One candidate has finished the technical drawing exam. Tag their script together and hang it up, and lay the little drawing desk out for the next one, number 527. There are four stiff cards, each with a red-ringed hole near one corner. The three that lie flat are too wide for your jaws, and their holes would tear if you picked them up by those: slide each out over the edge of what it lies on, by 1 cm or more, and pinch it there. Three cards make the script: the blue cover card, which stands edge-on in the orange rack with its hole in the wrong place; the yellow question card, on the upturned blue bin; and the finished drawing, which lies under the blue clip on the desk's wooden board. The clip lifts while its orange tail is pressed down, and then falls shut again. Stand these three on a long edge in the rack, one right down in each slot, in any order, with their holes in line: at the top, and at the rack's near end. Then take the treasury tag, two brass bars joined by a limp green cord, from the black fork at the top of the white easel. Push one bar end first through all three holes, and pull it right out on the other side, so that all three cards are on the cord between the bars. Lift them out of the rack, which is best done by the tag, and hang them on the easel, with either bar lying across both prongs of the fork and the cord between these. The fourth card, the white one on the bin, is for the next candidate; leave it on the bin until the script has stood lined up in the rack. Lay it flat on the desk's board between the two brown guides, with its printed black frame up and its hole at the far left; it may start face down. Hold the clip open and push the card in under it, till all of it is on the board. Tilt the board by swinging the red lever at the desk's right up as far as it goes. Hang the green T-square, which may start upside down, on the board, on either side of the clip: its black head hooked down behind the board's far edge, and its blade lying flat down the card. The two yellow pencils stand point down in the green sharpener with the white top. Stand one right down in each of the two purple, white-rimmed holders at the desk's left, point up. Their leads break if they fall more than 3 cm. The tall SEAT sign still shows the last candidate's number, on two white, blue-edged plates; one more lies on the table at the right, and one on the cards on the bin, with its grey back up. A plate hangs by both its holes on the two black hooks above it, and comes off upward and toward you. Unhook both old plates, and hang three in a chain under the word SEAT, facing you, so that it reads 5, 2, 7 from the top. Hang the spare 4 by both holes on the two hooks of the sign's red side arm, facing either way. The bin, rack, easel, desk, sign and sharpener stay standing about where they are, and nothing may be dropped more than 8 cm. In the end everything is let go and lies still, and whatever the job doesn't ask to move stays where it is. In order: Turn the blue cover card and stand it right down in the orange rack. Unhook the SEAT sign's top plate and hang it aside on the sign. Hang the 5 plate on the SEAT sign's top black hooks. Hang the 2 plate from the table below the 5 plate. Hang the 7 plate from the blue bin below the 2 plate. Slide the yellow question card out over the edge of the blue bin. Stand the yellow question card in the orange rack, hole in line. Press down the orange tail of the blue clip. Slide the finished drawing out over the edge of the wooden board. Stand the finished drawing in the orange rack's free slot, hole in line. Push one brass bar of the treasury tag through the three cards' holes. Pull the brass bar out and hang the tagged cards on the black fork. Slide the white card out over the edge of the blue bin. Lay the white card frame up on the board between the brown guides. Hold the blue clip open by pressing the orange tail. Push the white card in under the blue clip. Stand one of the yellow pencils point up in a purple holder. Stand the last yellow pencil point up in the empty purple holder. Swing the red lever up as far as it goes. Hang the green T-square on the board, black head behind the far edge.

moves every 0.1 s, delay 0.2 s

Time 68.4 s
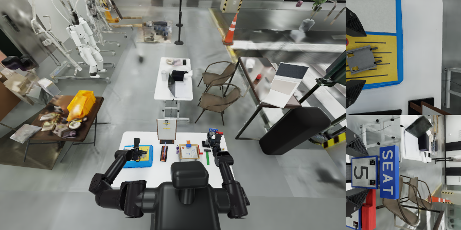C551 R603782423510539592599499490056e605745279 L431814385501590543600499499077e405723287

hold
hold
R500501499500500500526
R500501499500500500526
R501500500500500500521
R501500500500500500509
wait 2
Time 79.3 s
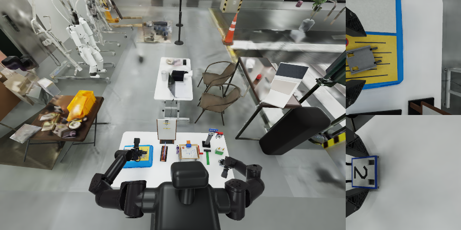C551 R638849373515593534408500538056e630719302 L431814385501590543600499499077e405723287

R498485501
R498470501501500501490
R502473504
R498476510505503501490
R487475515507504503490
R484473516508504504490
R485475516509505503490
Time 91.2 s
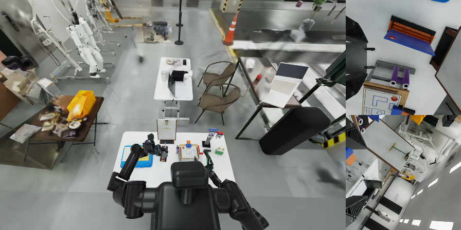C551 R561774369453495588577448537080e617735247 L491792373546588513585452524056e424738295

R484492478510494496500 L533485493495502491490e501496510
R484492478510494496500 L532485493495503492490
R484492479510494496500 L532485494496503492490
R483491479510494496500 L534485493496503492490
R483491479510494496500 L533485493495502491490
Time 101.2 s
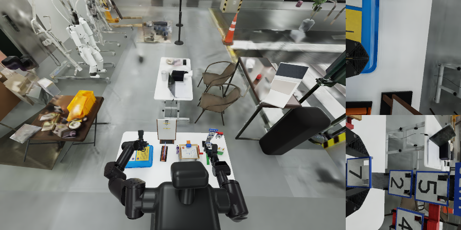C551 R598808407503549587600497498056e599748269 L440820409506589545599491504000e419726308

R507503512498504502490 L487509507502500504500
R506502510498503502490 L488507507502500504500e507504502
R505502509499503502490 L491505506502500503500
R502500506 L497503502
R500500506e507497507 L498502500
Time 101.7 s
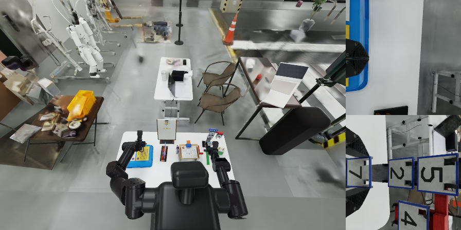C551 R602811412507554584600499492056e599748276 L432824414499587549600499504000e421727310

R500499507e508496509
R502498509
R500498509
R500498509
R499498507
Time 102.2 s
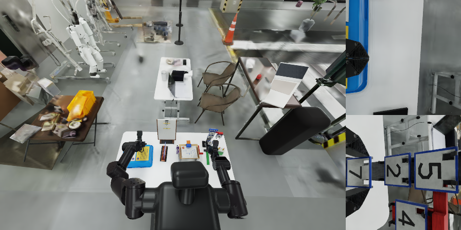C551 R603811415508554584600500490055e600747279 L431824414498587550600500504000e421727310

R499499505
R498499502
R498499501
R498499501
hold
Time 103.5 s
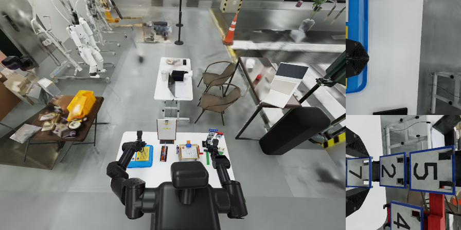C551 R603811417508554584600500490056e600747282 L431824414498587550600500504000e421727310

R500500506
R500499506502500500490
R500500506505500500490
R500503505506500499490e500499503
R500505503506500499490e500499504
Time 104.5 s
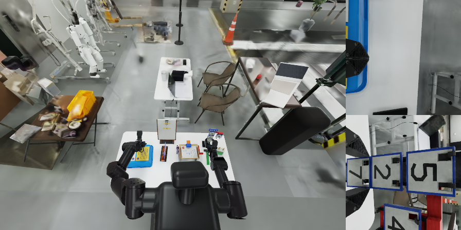C551 R603811423509540591600500490056e597747286 L431824414498587550600500504000e421727310

hold
hold
hold
hold
R501500499500501500526
R501500500500501500526
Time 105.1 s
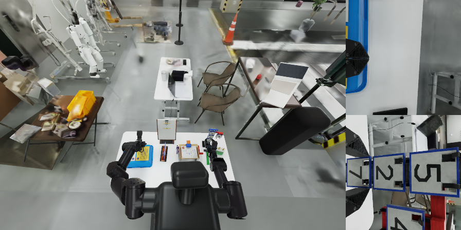C551 R603812423509539592600500490056e596747287 L431824414498587550600500504000e421727310

R500500500500500500521
R499501499500500500509
hold
hold
hold
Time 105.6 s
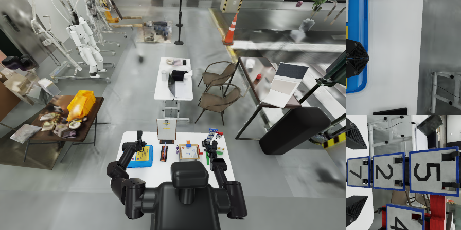C551 R603812423510539592599500490080e596747287 L431824414498587550600500504000e422728310

hold
R500497492 L499508499
R499494484 L499517497
R500494478 L500516496
R501494477 L502509497
R501497485 L501503494
R501500494 L501502487
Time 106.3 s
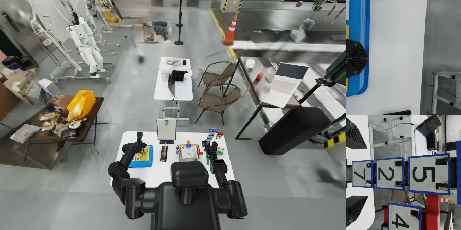C551 R602809416510538592599500490080e598748280 L431829414498586550600499504000e423729309

R501501499e507497501 L501503483
Re508497502 L500503482
L500503482
L500503482
L500503482
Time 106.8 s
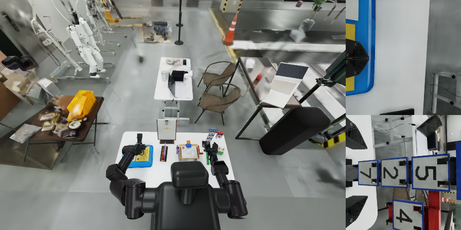C551 R602809415510539592599500490080e600747277 L431829409499586551600499504000e420729305

L501503482
L501503482
L501503482
L500503486
L499503490
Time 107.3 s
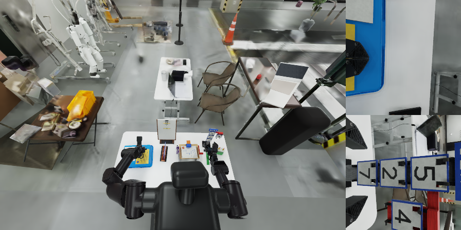C551 R602809415510539592599500490080e601747278 L432829402499586551600499504000e416730299

L500493492
L500483492
L502483483507500502524
L504489472514499504524
L506505466507500503520
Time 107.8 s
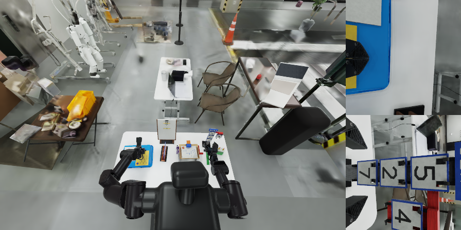C551 R602809415510539592599500490080e601747278 L432822399497583555600500505003e412728292

Re505498501 L507506464507500502508
Re505498501 L504495468514499504500
L506503468508500503500e499502467
L508505465507500502500e503504468
L506495469514498503500
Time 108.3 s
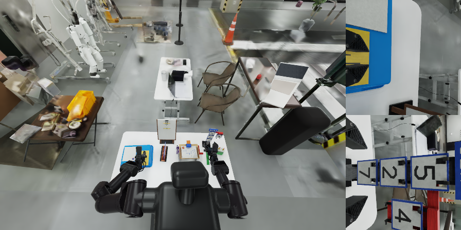C551 R602809415510539592599500490080e602747278 L433821386493571570600504507023e407728276

L507503469508499502500
L509507466507499502500
L505495469514498503500
L507505470508499501500
L506507467507499502500
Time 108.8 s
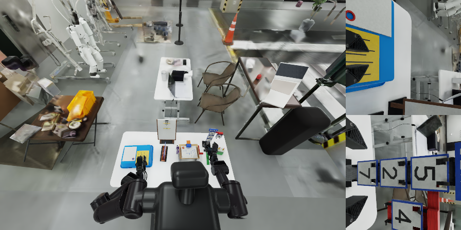C551 R602809415510539592599500490080e602747278 L435816373488550586599507510023e410730262

L505495469514498504500
L506505471508498502500
L506506470508498502500
L505494471514498504500
L504504473508498502500
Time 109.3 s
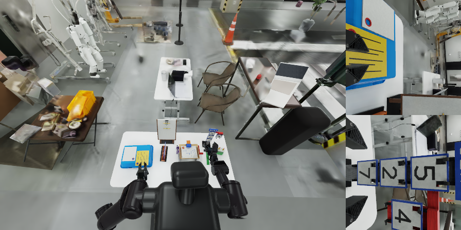C551 R602809415510539592599500490080e602747278 L438816361485535592599508513023e417735253

L502507487505494482500
L499501499508490464500
L501500500510488458500
L503500500510488458500
L505499500510488457500
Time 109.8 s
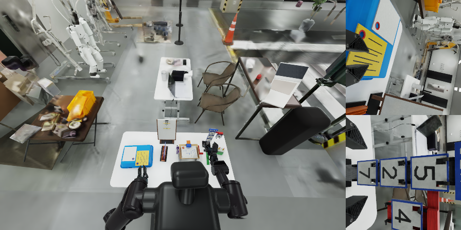C551 R602809415510539592599500490080e602747278 L437816353483526595594475524023e428740248

L505499499510489457500
L503498500509489457500
L501497500509488457500e508493479
L500496501510488457500e509493479
L498497499510487457500
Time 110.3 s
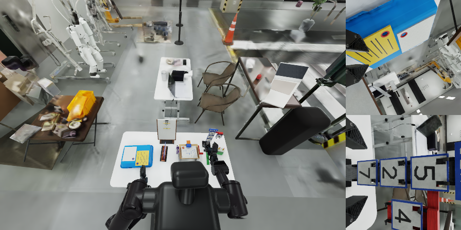C551 R602809415510539592599500490080e602747278 L439817353483526595541414531023e433741242

L497508501512493478500
L498517502512497497500
L499526502509498502500
L502514505506499500500
L501512505504500500500
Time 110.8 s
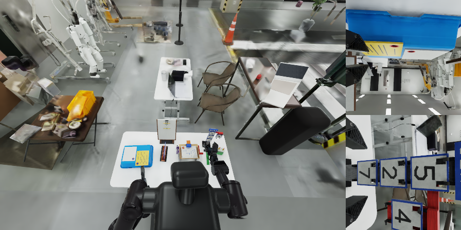C551 R602809415510539592599500490080e602747278 L438821353481516597497401515023e439742240

L501510504505500501500
L501512503505499501500
L502509504504500500500
L502508504503500500500
L501507503503500501500
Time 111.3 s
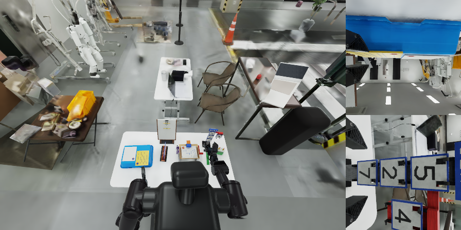C551 R602809415510539592599500490080e602747278 L438826353480506598499400506023e445748249

L502508503504500500500
L501508504504499500500e504506525
L501505504e500504518
L504500506
L500499503
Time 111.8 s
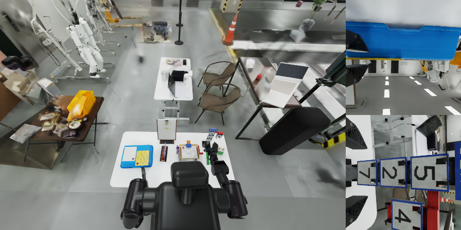C551 R602809415510539592599500490080e602747278 L438830353478500598499400500023e449750258

hold
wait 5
L499500508
L497500515
L497499520500499500500
L497499520
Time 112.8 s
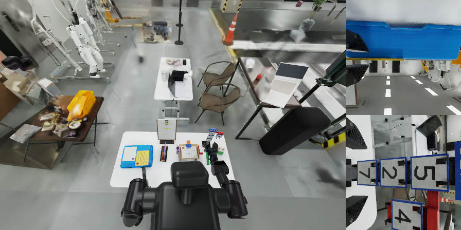C551 R602809415510539592599500490080e602747278 L438830356479500598500400500023e449751260

L498499513
L499499507
L500501502500499500477
L500501500500499500477
L500500500500500500484
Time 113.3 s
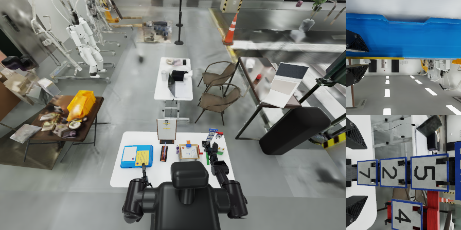C551 R602809415510539592599500490080e602747278 L437830362478500598500400500020e449751265

hold
hold
hold
R491494489500497505460 L502488497
R482489478500495510460 L504476493
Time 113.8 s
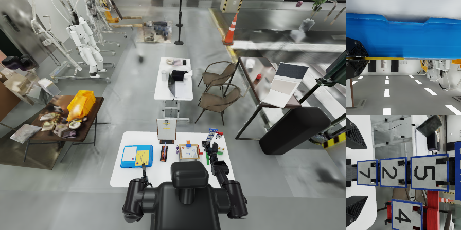C551 R602809415510539592599500490080e602747277 L437830363478500598500400500004e449751264

R483490473500495511460 L504473490501502500496e478489468
R483492472499495510471 L514476490502506499496e479489477
R482491472499495510483 L526477493503510499496
R481490472500494511491 L530478493504511499496
R481491472499494511500 L530480493504512499496
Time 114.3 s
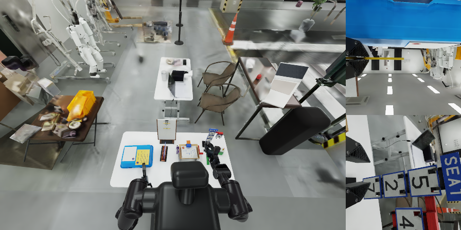C551 R593803406496538592599517497032e606745267 L441819361483498598499400497004e441748254

R482490472499495510500 L531480495504512499496
R481489472500495510500 L532479495504512499496
R481491472499495511500 L532479495504512499496
R481490472499495511500 L532480495504512499496
R481489473500494511500 L532480495504512498496
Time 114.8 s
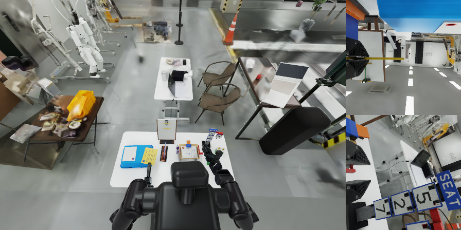C551 R583796394480535592593536507027e609742256 L457808358503491600496401491004e435744249

R481490472499494511500 L532479495504513498496
R482490473499495510500 L532479495504513499496
R481489473499495510500 L531479496504512499496e494496496
R481489472497494511500 L532479495504512499496e495496497
R481489472496494510500 L529479495504511499496
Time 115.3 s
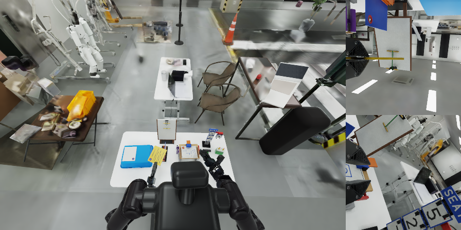C551 R572790382464529589583554516027e611738246 L473797355524483596491402485004e429741248

R482489473496493509500 L530480496503512499496
R480489473496493509500 L532480496503513499496
R481489473496493509500 L532478496504513499496
R480489473496493510500 L531478496504512499496
R481489473496494509500 L531478497504512499496
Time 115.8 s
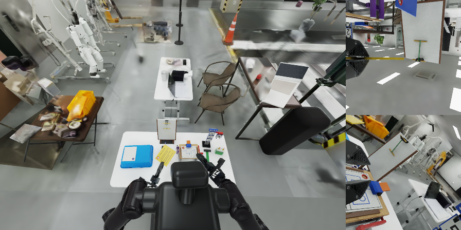C551 R562783370450525583569569521027e615733240 L488787352543477587485403482004e425739249

R481489473496494509500 L532478497504513499496
R480489472496493510500 L532478497504513499496
R480488472496493510500 L519486498502507499496e499500503
R479487472496492510500 L506494500e501500498
R481489475496493509500
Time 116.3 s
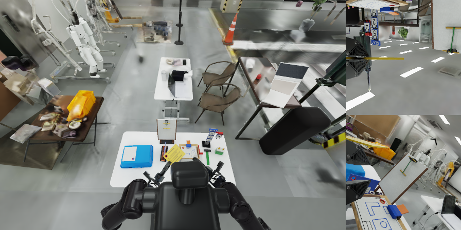C551 R551777357436519575553582524027e618728235 L503777350559471575479404480004e422738253

R478491480495493510500e500499498
R475491483495492511500e498503501
R479491489496494509500
R483495499497495506500
R485498504498496505500
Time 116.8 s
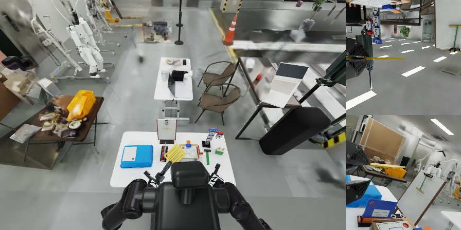C551 R540771347425512565534591523027e619727234 L504777350560471575479404480004e422738253

R487499508499497504500
R489499506498497503500
R491498505499497503500
R493498504499498502500
R493499504499498502500
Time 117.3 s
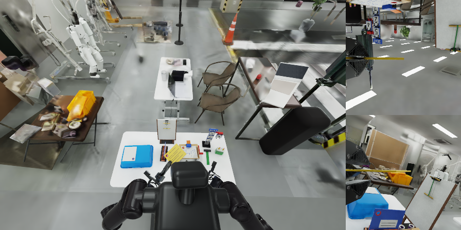C551 R533771349420508559525595521027e618731240 L504776350560471575479404480004e422738253

R492499504499498502500
R492499504499498503500
R495499502
R498499501
hold
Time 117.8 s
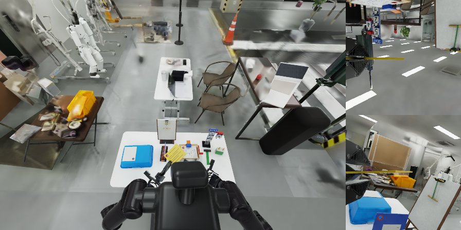C551 R530771351418506556521596520027e617733243 L504776350560471575479404480004e422738253

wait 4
R494500505
R489501508
R489500509
R492500508
R493500507
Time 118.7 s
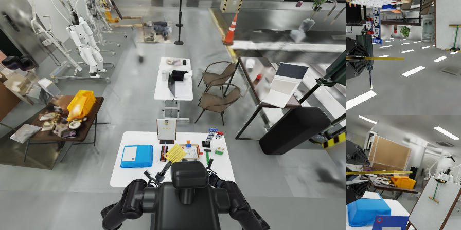C551 R527771353417506556520596520027e616735245 L504776350560471575479404480004e422738253

R494500506
R494500505
R494501505
R495501504
R497501503
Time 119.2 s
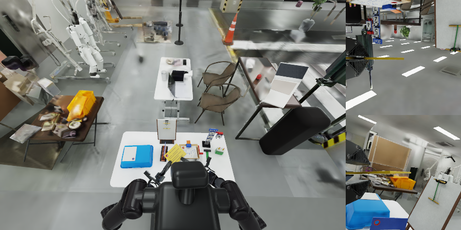C551 R524770356417506556520596520027e614738248 L504776350560471575479404480004e422738253

R498501502
R499501501501500499474
R500501500501500499474
R500500500500500500482
hold
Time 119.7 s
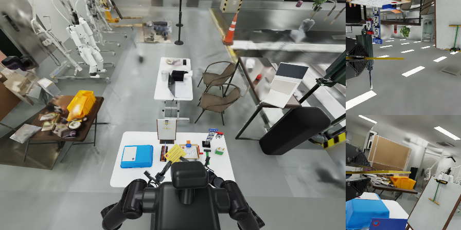C551 R523771357417506556521596521011e612739249 L504776350560471575479404480004e422738253

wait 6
L500500500500500500520
L500500500500500500520
L500500500500500500517
L500500500500500500507
hold
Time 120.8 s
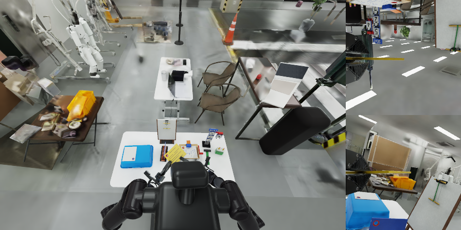C551 R523771357417506556520596520004e612739249 L504776350560471575479404480019e422738253

hold
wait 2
L491505489500501501500
L482509477
L482511478
R503504500501495503497 L479512481501503506500
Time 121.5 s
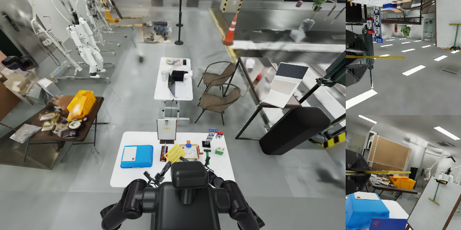C551 R523771357417506556520596520004e613739249 L502777347560470574479405479023e421737253

R505508499502491505497 L474510483503505510500
R507509503502492503497 L474510486502505510500
R506509503503490505497 L484507491503506511500
R507511501503488507497 L491505496504508514500
R507511504502490504497 L499502504504507511500
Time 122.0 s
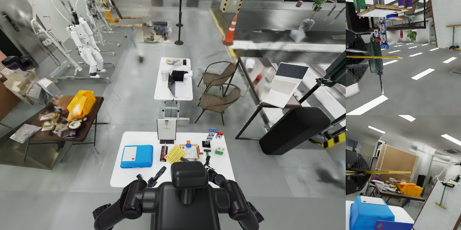C551 R524773356411498546511596525004e614739256 L492781339568475569488403477023e413731252

R505506504502494503497 L506498509503504507500
R503503503501496502497 L509497509502503504500
R502504501500497501497 L508497507502503503500
R501502501501497502497 L506498506502502503500
R502503500501497502497 L506498505501502503500
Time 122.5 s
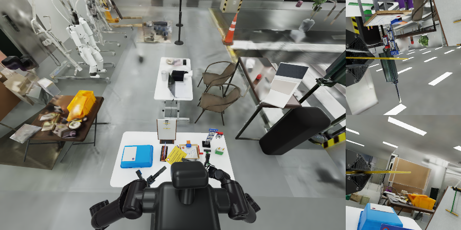C551 R526777356406490534501596529004e615741267 L493782340577482561500404472023e409728256

R501502500500497501497 L506499505501502503500
R501501501500497501497 L506499505501502503500
R501501501 L505499504
L502499502
hold
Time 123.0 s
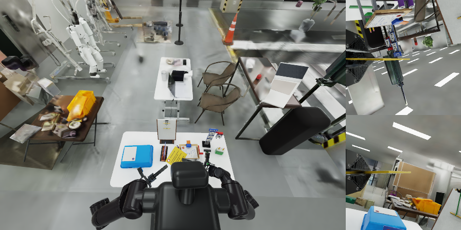C551 R527778356405488529497595530004e615741271 L496781343580485558503405470023e409729258

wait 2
L505499504
L510499507
L510497507
L509497506
L507498505
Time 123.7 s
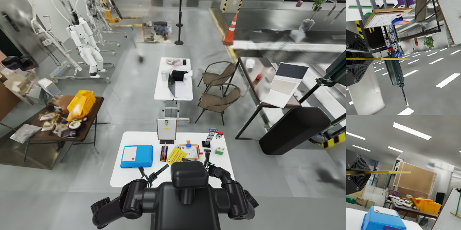C551 R527778356405488529497595530004e615741271 L499781345580485558504405471023e410730259

L507498505
L507499504
L507498504
L505499503
L503499503
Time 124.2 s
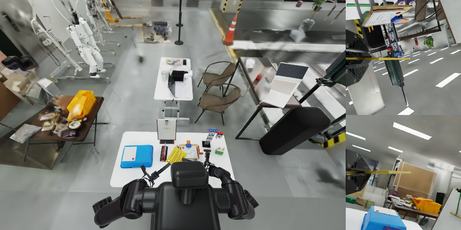C551 R527778356405488529497595530004e615741271 L502780347580485558504405470023e411731259

L502500501501500501477
L501500500501500501477
L500500501500500500484
hold
hold
